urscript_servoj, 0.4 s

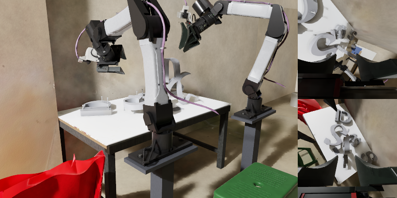R joints 15 73 80 -49 -32 -35, 299 -138 283, 48 67 -57, 86 -49 14, 59. L joints -4 98 80 -28 40 -59, 413 131 211, 49 -67 -56, 37 -42 83, 70. Camera -538 835 378, 71 -65 -26, -67 -74 0
servoj([0.2566, 1.2678, 1.3959, -0.8598, -0.5531, -0.6164]) # right
rq_move(83) # right
servoj([-0.0631, 1.7128, 1.3953, -0.4948, 0.6924, -1.0298]) # left
rq_move(49) # left

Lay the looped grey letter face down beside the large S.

servoj([0.2851, 1.2738, 1.3145, -0.7862, -0.5380, -0.6254]) # right
rq_move(86) # right
servoj([-0.0902, 1.7910, 1.4605, -0.5485, 0.7540, -1.0692]) # left
rq_move(48) # left
